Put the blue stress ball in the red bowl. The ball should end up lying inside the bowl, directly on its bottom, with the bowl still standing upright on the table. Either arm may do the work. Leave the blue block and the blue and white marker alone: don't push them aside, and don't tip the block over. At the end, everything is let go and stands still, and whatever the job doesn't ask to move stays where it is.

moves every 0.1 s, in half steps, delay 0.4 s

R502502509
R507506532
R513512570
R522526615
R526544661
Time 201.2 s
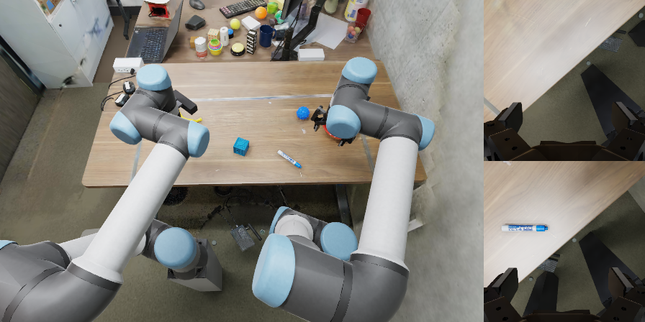C562 R570693375501600501576500435085 L444695370498600499576501435085

R528568702
R525598733
R517586688
R510612699498500502500
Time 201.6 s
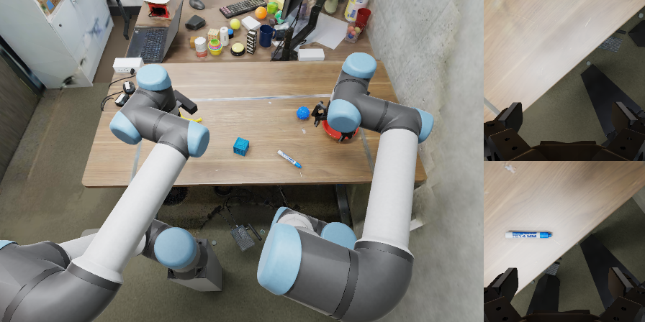C562 R572694384501600501576500435085 L444695370498600499576501435085

R503638705
R494672718
R491644672
R484662668
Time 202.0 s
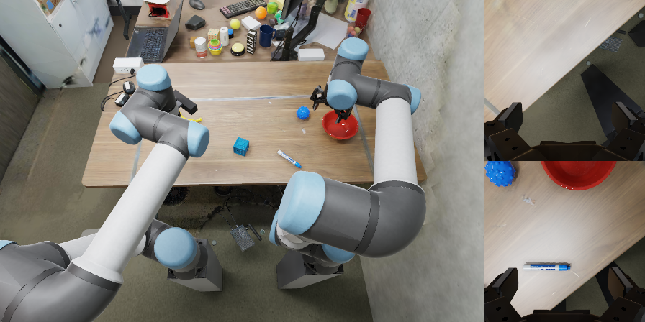C562 R575704409501600501576500435085 L444695370498600499576501435085

R477670653
R473676644
R471666625
R476634593
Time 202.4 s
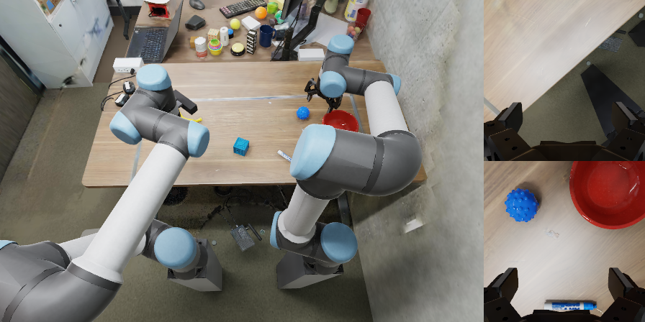C562 R575722433501600500576500435085 L444695370498600499576501435085

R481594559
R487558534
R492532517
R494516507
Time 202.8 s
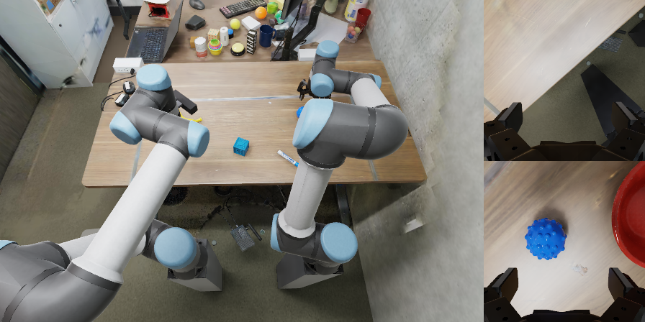C562 R573741449501600500576500435085 L444694370498600499576501435085

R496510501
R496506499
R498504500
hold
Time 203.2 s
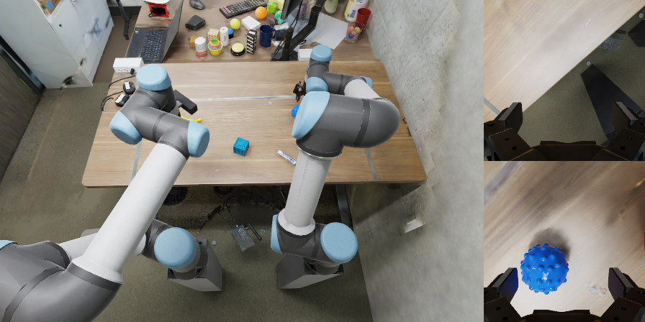C562 R571748454501600500576500435085 L444694370498600499576501435085

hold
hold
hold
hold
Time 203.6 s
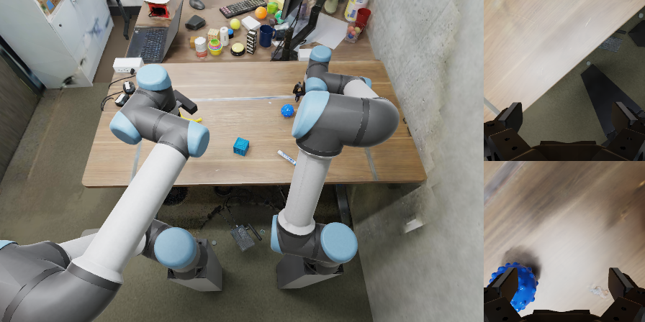C562 R571748454501600500576500435085 L444694370498600499576501435085

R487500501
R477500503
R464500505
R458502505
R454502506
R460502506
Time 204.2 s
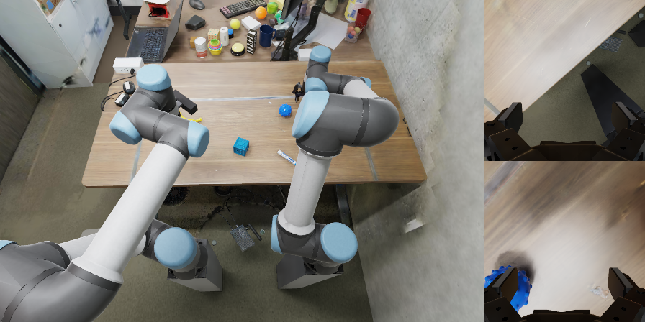C562 R570748454501600500576500435085 L444694370498600499576501435085

R458502507
R458504507
R456506507
R454508506
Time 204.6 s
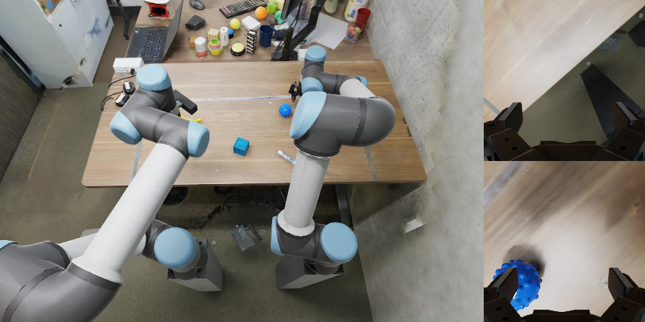C562 R565749454501600500576500435085 L444694370498600499576501435085

R454508506
R458508507
R459512508
R459516508
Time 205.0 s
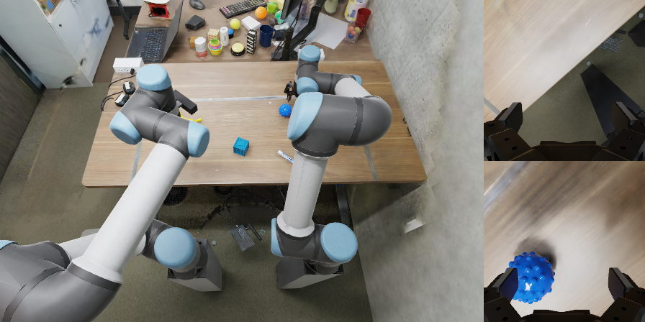C562 R560749455501600500576500435085 L444694370498600499576501435085

R462520506
R464520506
R470518506
R476520505
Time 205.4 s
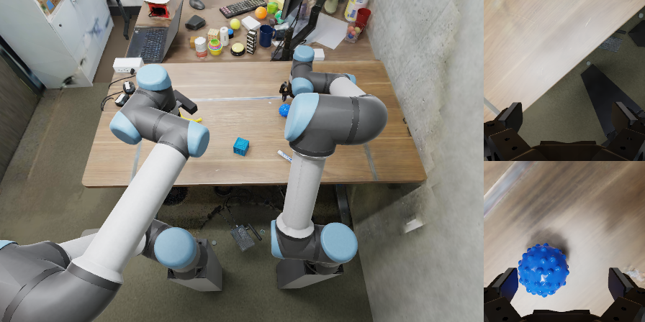C562 R555750456501600500576499435085 L444694370498600499576501435085

R483522504
R487524503
R489524504
R491524502
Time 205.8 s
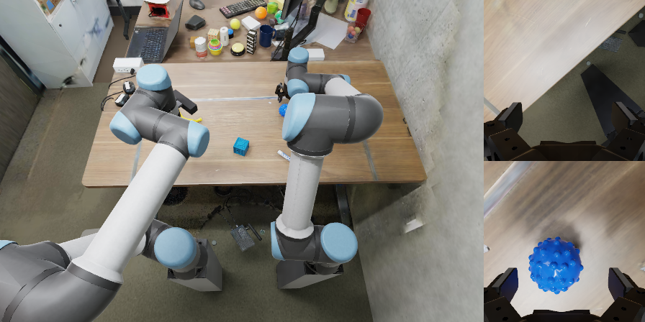C562 R551753456501600500576499435085 L444694370498600499576501435085

R494520501
R496520499
R496518499
R498520498
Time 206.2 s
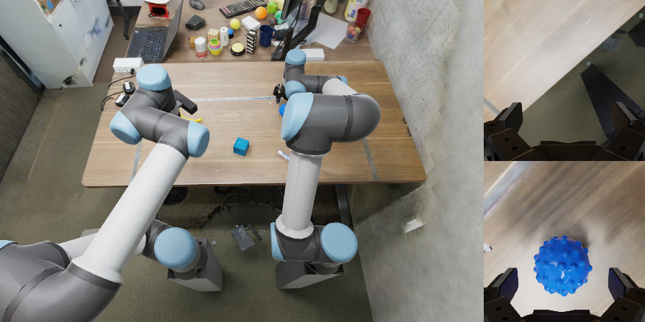C562 R549755457501600500576500435085 L444694370498600499576501435085

R498520498
R498518498
R500518498
R501516496
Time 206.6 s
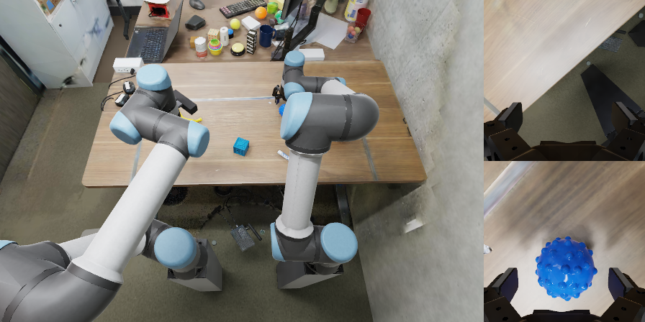C562 R549757457501600500576500435085 L444694370498600499576501435085

R501514496
R501514496
R501512496
R500512498
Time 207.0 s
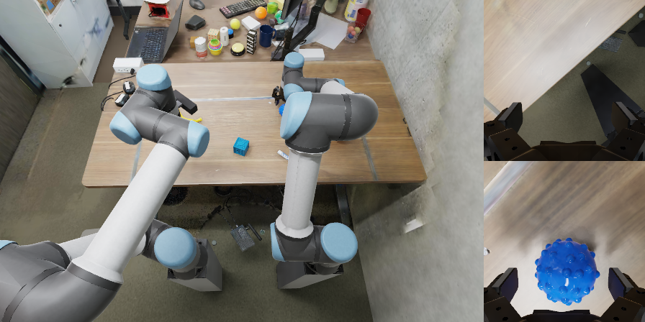C562 R549759458501600500576500435085 L444694370498600499576501435085

R500512498
R500512498
R501512496
R501512496
